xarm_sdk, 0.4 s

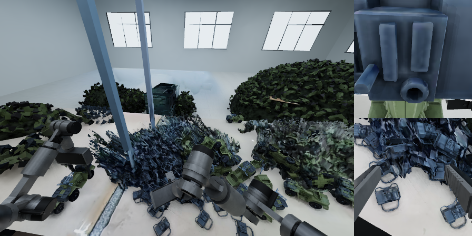R 410 19 269, 47 16 -87, 42 -91 6, 56. L 534 510 168, -8 1 -100, -6 -100 0, 79. Base. Camera 137 1 787, 85 -1 -53, 0 -100 1
right.set_servo_cartesian([410.4, 19.5, 268.9, 176.2, -29.3, 26.5])
right.set_gripper_position(516)
left.set_servo_cartesian([534.0, 510.2, 167.8, -179.9, 4.4, -3.3])
left.set_gripper_position(726)
base.move(0.0, 0.0, 0.0)

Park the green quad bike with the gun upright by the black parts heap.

right.set_servo_cartesian([410.4, 19.5, 268.9, 176.1, -29.2, 26.5])
right.set_gripper_position(519)
left.set_servo_cartesian([538.1, 513.5, 91.2, -179.8, 4.2, -3.2])
left.set_gripper_position(345)
